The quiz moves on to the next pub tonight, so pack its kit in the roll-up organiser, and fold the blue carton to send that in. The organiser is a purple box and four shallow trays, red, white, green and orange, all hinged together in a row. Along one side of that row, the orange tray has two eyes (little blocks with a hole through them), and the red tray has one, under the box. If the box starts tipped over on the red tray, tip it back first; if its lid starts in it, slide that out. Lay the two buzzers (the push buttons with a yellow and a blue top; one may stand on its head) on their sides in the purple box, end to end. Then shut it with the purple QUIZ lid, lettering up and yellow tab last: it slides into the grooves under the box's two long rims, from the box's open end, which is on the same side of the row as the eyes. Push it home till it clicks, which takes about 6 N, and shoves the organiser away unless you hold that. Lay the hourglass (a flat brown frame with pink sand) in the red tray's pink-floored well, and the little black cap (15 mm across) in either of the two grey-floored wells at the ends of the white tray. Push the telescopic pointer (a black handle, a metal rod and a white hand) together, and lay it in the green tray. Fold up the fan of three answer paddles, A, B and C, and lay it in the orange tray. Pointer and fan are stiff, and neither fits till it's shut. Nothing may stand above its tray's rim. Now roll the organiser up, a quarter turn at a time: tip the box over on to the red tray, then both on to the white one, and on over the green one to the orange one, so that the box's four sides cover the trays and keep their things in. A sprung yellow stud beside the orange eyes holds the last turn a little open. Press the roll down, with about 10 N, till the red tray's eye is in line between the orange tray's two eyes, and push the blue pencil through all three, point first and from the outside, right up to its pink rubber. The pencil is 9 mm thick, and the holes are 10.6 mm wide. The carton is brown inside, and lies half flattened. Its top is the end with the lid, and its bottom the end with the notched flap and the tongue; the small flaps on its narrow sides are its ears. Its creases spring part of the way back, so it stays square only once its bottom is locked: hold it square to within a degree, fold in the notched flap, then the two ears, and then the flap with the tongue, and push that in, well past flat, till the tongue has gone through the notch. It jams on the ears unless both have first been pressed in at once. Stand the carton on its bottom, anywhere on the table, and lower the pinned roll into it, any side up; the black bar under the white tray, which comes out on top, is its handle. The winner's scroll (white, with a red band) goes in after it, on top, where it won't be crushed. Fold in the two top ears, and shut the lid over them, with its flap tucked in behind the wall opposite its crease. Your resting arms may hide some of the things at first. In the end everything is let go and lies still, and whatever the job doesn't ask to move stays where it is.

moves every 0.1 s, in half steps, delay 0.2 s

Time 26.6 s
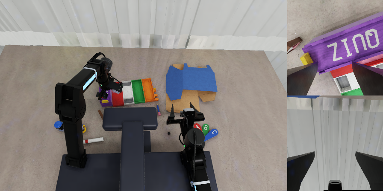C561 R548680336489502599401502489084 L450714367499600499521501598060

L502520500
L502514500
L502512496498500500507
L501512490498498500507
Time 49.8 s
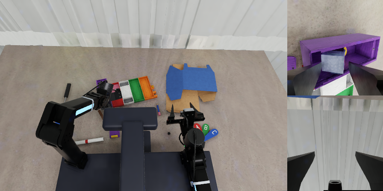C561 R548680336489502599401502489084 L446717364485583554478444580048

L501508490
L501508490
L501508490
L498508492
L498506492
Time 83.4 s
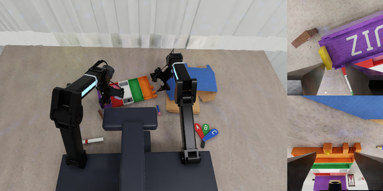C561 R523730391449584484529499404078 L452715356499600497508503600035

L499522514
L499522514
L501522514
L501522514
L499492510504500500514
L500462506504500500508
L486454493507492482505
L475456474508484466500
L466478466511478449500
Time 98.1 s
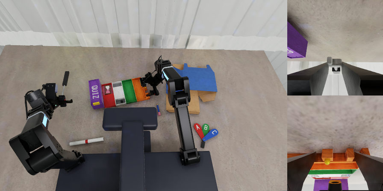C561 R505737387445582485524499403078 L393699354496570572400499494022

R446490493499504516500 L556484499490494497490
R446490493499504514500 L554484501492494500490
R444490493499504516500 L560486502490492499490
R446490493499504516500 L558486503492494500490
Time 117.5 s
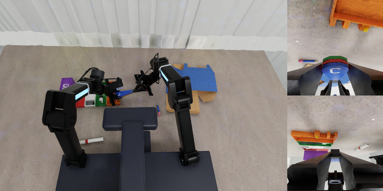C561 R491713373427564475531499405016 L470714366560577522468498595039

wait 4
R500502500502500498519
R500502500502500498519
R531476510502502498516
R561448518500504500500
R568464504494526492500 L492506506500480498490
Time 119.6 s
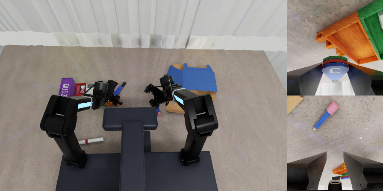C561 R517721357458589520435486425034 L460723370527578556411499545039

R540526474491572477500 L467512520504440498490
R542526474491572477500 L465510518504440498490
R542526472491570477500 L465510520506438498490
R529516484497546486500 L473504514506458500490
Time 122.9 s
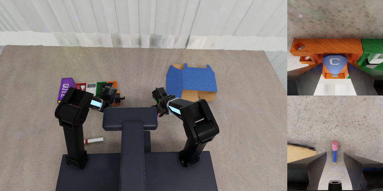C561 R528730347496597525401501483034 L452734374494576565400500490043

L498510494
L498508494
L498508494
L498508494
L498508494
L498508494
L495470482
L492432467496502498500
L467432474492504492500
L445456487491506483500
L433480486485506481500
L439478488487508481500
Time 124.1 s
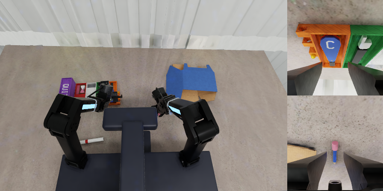C561 R528730347496597525401501483034 L446724371497579562401505489045

L442472493489512479500
L440470494489512479500
L466480496495510488500
L468480494495510488494
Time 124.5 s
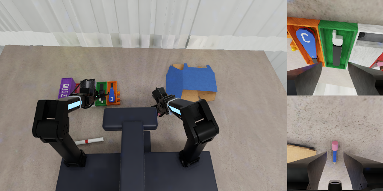C561 R528730347496597525401501483034 L433721369506583556402515489045

L456474495493510484494
L434466496493508482500
L464478494495510488500
L470482492495510488500
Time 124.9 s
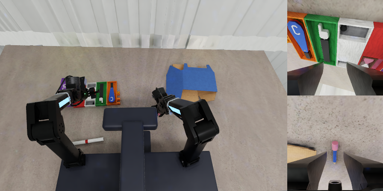C561 R528730347496597525401501483034 L423717369515584552403523490040

L458476494495510486500
L434470494495508484500
L464480494497508488500
L468486492495510488493
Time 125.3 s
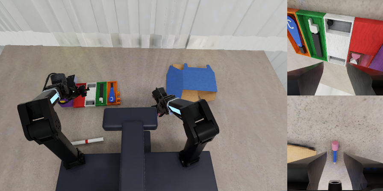C561 R528730347496597525401501483034 L410712368523585548405531490040

L456482495495510484493
L432480494495508484500
L464486494499508488500
L470492492499508488500
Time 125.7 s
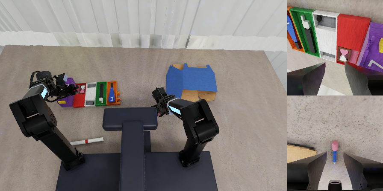C561 R528730347496597525401501483034 L399710367530585544408537490034

L456492497499508486500
L438494494499506486500
L464496494499506488500
L480498497501508488495
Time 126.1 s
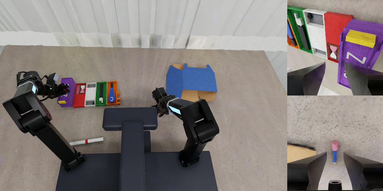C561 R528730347496597525401501483034 L391710367534584541410542490034

L480498501501508490495
L476500499501506490500
L480498497500504492500
L490496499502504492500
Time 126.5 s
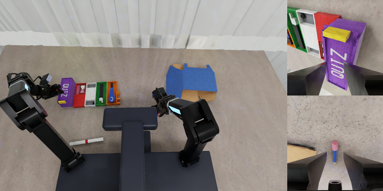C561 R528730347496597525401501483034 L384711366539584539411545491029

L494496502504504492500
L494496502504504492500
L494496502502504492500
L494494502502504494500
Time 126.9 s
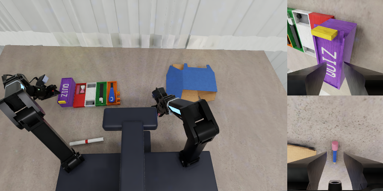C561 R528730347496597525401501483034 L379712365541583538412547491029

L496496502502504494500
L500494502504504494500
L506494500504502494500
L510492503504502494500
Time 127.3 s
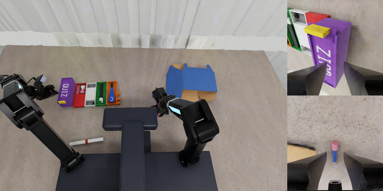C561 R528730347496597525401501483034 L377713365542583537413548491029

L510492503504502494500
L510490503504502494500
L508490504504502496500
L506492502
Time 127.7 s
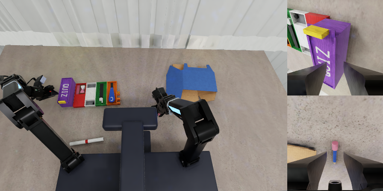C561 R528730347496597525401501483034 L377713365542582537413549491029

L504494502
L502496502
hold
hold
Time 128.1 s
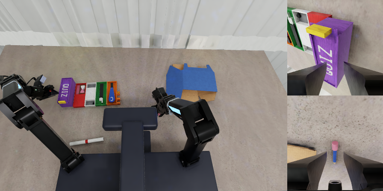C561 R528730347496597525401501483034 L377712365544581538414550492029

hold
L512516509
L521534517
L529522516497500514500
L529502512496498528500
L534486506496498538500
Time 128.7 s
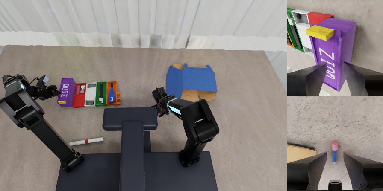C561 R528730347496597525401501483034 L380715367543582538413549494029

L538484508496498540500
L540490506496496540500
L540496506496496538500
L540500506496496538500
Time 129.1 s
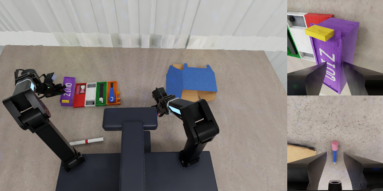C561 R528730347496597525401501483034 L388712368520591536403523494029

L538504506496496540500
L536508504496494540500
L534512502496494542500
L530514502496494542500
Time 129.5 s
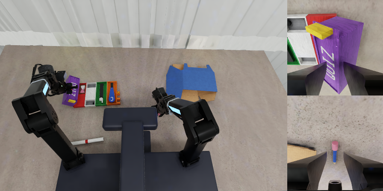C561 R528730347496597525401501483034 L395711369500594534400502495029

L526514504497492544500
L522514505499492544500
L518512507501492546500
L514514507501492546500
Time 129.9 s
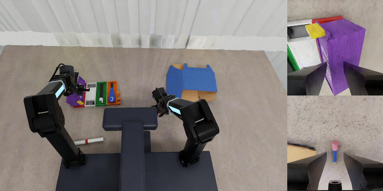C561 R528730347496597525401501483034 L405715369475592530403475497029

L512518507501490548500
L502510504502490532500
L494502502505492516500
L496476494506494500500
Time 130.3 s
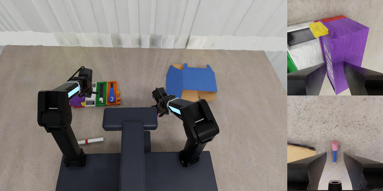C561 R528730347496597525401501483034 L410718370455585529411454497029

L507456488504494496500
L492454492506494472500
L476468497507494452500
L458478498506494438500
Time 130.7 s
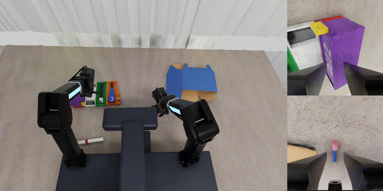C561 R528730347496597525401501483034 L412712369459586530409458496029

L462480502506498436500
L466484502506500434500
L466490502506502432500
L468506500506502432500
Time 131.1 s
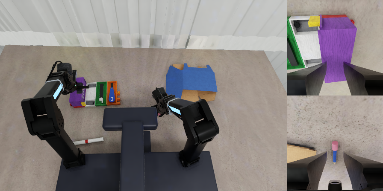C561 R528730347496597525401501483034 L403708369495594533401498490029

L468516500506502432500
L470532500508504432500
L470542500508504432500
L486530499505504456500
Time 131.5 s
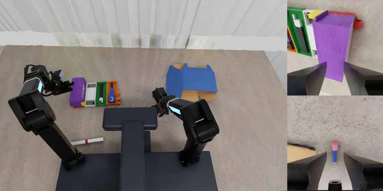C561 R528730347496597525401501483034 L395710370535586537409541491029

L500512498503502482500
L508496502
L500498504
hold
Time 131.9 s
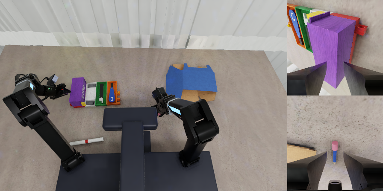C561 R528730347496597525401501483034 L394714369551577538419558492029

hold
hold
L510518509
L521534515
L529524514497500516500
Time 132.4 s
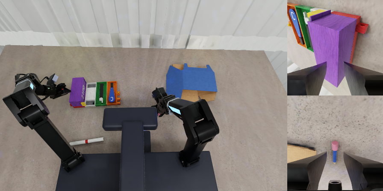C561 R528730347496597525401501483034 L394714370550577539418557493029

L525504510496498532500
L522484507496498542500
L528480508496498540500
L530484508498498540500
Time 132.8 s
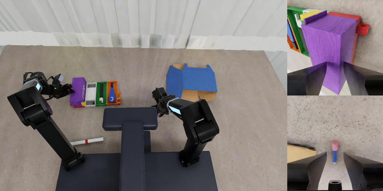C561 R528730347496597525401501483034 L398717371540584537411545493029

L530486508498498540500
L532488508498498540500
L532488508498498540500
L534492508498498540500
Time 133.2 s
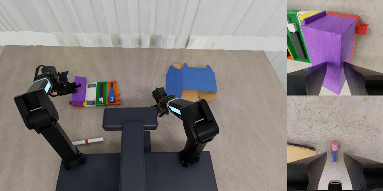C561 R528730347496597525401501483034 L402714371515593535402519492029

L534494508498498540500
L534496508498498540500
L534498508498498540500
L536502508500498540500
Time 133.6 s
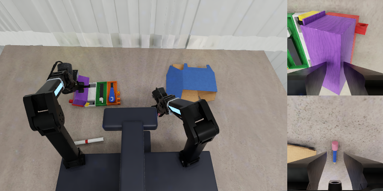C561 R528730347496597525401501483034 L407713372489594532401491493029

L538504508499496542500
L540510508500496540500
L544516507500496538500
L548524505500496534500
